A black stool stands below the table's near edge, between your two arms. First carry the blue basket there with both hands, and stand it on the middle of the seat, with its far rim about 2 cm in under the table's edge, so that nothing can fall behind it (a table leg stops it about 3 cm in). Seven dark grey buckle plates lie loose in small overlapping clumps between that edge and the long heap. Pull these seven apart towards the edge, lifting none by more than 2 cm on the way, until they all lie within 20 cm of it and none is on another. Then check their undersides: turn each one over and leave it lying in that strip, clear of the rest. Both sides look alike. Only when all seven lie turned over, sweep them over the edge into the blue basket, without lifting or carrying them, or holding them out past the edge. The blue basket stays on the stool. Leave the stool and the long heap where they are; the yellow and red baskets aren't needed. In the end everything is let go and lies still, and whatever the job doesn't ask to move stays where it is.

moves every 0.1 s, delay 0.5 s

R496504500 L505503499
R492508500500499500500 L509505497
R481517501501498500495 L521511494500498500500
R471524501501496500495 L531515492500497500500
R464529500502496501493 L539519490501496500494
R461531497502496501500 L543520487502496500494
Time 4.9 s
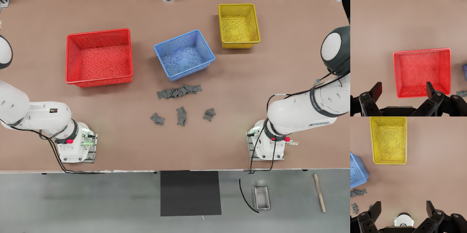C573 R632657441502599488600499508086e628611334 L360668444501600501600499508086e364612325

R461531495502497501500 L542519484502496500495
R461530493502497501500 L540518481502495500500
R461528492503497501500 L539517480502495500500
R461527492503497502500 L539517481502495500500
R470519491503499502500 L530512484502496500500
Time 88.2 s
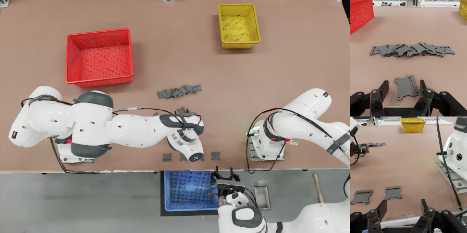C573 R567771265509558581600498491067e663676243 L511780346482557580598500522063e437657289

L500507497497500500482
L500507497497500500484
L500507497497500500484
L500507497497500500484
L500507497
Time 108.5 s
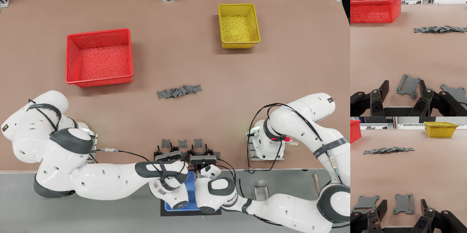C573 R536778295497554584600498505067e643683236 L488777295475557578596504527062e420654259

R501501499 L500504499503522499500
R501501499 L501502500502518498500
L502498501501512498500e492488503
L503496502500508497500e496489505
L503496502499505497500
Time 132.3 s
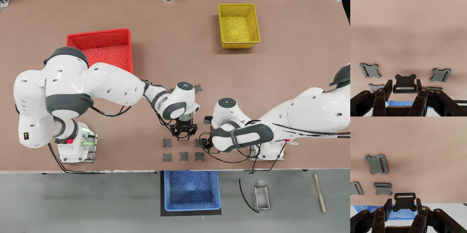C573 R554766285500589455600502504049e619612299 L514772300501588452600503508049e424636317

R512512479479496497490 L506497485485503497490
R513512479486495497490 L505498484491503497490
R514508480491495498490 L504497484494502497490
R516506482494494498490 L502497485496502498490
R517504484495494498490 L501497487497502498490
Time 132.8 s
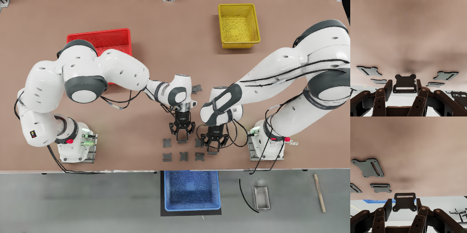C573 R554769286500568427600501501049e600616330 L513775300502566425600504507049e428645332

R518504486496494498490 L500497488497502498490
R518504486496494498531 L500497488497502498530
R519504485496494498531 L500497488497502498530
R517504486496495498531 L500497489498502498530
R514503488496497498522 L500496492498502498519
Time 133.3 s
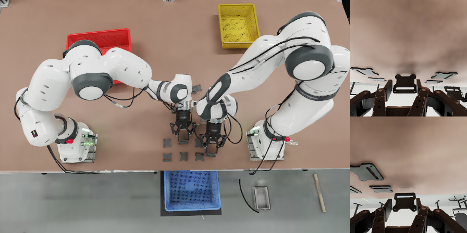C573 R552771284500561421600500500049e594622343 L514775300503561421600504507049e429649335

R510502493497499499510 L501494494498501499507
R505501498 L501494497
R502501502 L500495499
R500500505 L499496500
R500500505 L498497500
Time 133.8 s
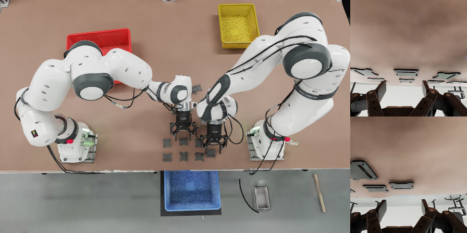C573 R555772282504559420600500504075e593623344 L514776298502560420600503505076e429650335

R500500504 L498498500
R500500503 L498498501
R500499502 L499499501
L499499501
hold
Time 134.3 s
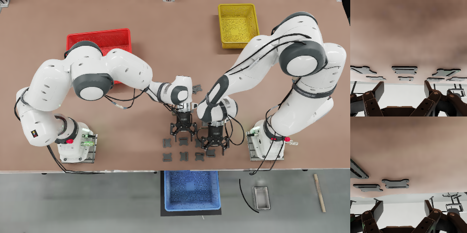C573 R557772280505557418600499505080e592624346 L515775296502559419600502505079e430650335

R499498500505500500500 L498496500503500500500
R498497500508500500500 L497493499505500500500
R496493499515500500500 L495490496512501500500
R493490498522501499500 L491489493519501501500
R492489498528501498500 L486492489527500502500
R492490498532501498500 L480494488532501504500
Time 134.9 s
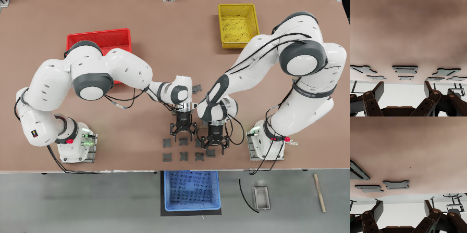C573 R557773281504558418600499505080e593623345 L514775296502559419600503505079e429649334

R492492499533501499500 L476496490534501504500
R492493499533502499500 L475497493535501504500
R491494499531503500500 L476499497535501503500
R490495499530503500500 L477500498534500502500
R489496500529503500494 L479499498533500501494
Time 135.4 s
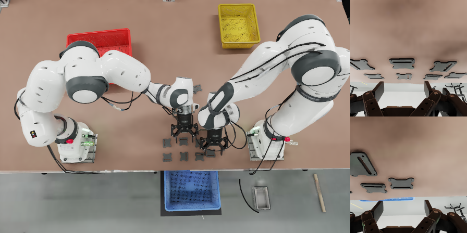C573 R554772280505573432600498506080e597618333 L515772293503571430600501505079e427643328

R488497498528503501494 L481498498533500501494
R488497496528503501494 L483496498532500500494
R488497495527503502500 L486495497532500499500
R487497495528504502500 L488494496531501499500
R484497495530504503500 L489494494531501498500
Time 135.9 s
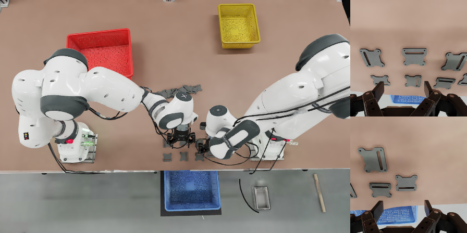C573 R551771279506594466600495506079e605613313 L509773288498592461600505505079e422633311

R481496492532504502500e471509508 L489493493531501498500
R477496489533504502500e460514507 L488493493530501499500
R474497487533504503500e450519505 L489494494530501499495
R473499484531504502500 L493495494530501499495
R476502481527505501494 L498496495531502499495
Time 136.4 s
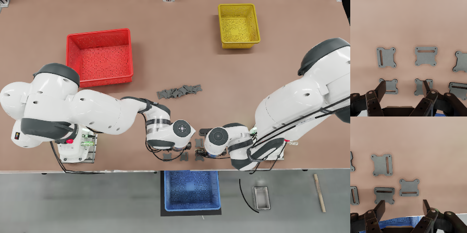C573 R550772280506600494600494505074e606612311 L503774286494600495600507506073e418630297

R480506481525505500494 L502498494532502498500
R482509483524504499494 L505499493532503498500
R483511484525504499500e446539462 L507500492533503497500
R484514485525504499500e459540442 L508502492533503497500
R484514486526503501500 L510503492533503497500e510546454
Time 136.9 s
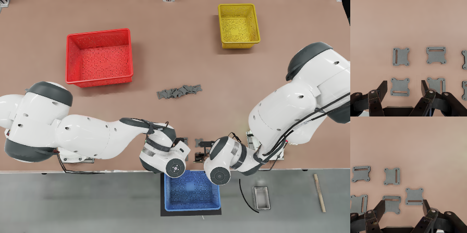C573 R545769281502592539600497502073e597616309 L495772282490594533599508508068e414631281

R489515486524503501500 L513507495528504496500e511546460
R495516485520504501500 L516509496523504496500
R498518487515505501500 L517510498518504495500
R499518491512505501500 L517507499516503495500
R499516493509505501500 L516503499513503495500
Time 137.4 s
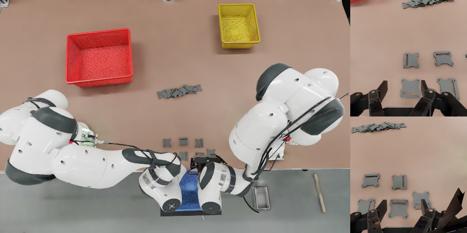C573 R540770280503575566600495500068e583626300 L489772278487576564599509511067e414640267

R500514493509505501500 L516502497512504495500
R501514492509505501500 L515502496512504495500
R502513491508505501500 L515501496511505495500
R503512491506505501500e501520473 L515500496509505495500
R504510491504505501500e502516478 L515498497507505495500
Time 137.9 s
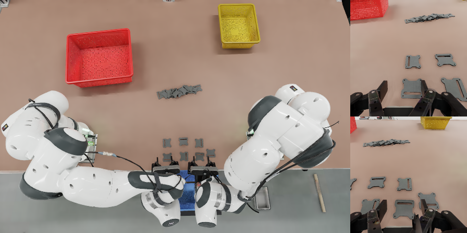C573 R538773278502561579600496501068e580634283 L489776278486562577599508512067e417651258

R504507492503504501500 L515496498506504495500
R504505491502503501500 L515494498505504494500
R504505492501503500500 L515494498505504494500
R503505494501503500500 L511496498504504496500
R501504496 L507498499503503497500
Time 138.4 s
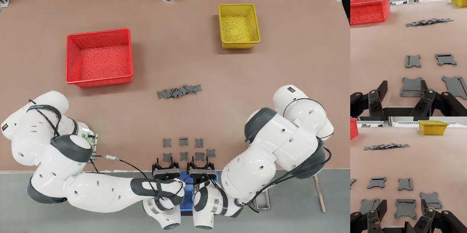C573 R537776278503555584600497499068e579640276 L489779277486556582599508512067e418657255

R500503498 L503500500502501498500
L502500501
L501500502
hold
R501498501
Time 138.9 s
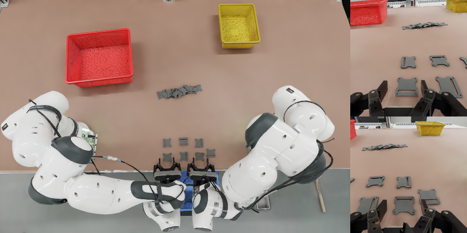C573 R538777276505554584600497496068e579642273 L492778277491553584600504509067e418658254

R501498501
hold
hold
hold
hold
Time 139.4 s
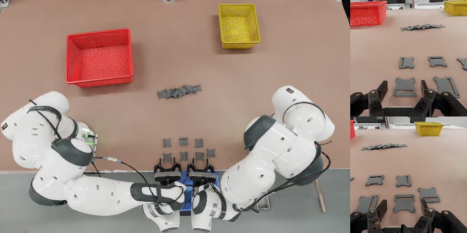C573 R538778276505553585600497496068e579643272 L493778277491552585600502509067e418659253

hold
hold
hold
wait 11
R499503499 L499501500
R499505499 L499503500
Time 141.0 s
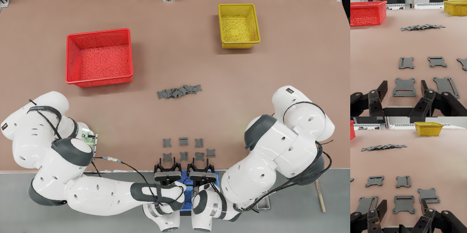C573 R538777276505553585600497496068e580642272 L493778277491552585600502509067e418659253

R499508499500499500500 L499505500
R498510499e508505486 L499508500
R498512499e510506483 L499510500
R498513499 L499511501
R498513498500497499500 L500513501
R498515498500497498500 L500514502
R497515499500498497500e507512482 L501515502
R496515500e509513480 L501516502
R495513500501498498500 L502514501
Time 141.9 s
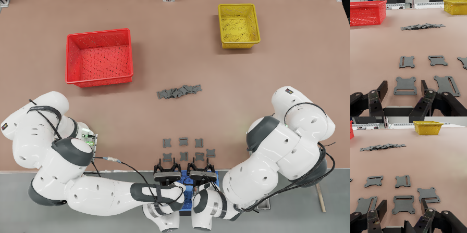C573 R538778277505554584600499495068e581642271 L492778277491552585600503508067e418659253

R495511499501497498500 L503513501
R496511498501498497500 L503512500
R496510499501498497500 L503511500
R495510500501499497500 L503511500
R495509500 L503510500
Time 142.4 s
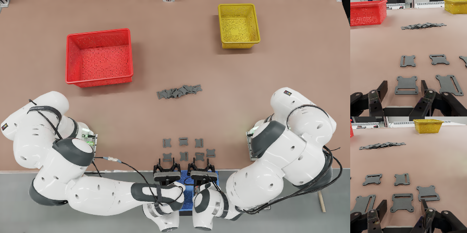C573 R539780277504554584600499495068e584643267 L491780277491552585600504509067e418660253

R495507498500499499460 L502507500500500499460
R496504496500499499460 L502504499500500500460
R498504496500499499460 L501505499500500500460
R501506498500500499475 L500506500500500501476
R502506499500500499477 L500506500500500501476
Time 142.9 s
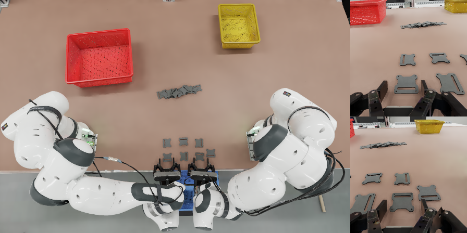C573 R539781277504554584600498496068e585643265 L492781277491552585600504508067e418660253

R502506499500500499477 L500506500500500501476
R502506499500500499477 L500506500
R502506499 L500506500
R502506499 L500506500
R502506499 L500506500
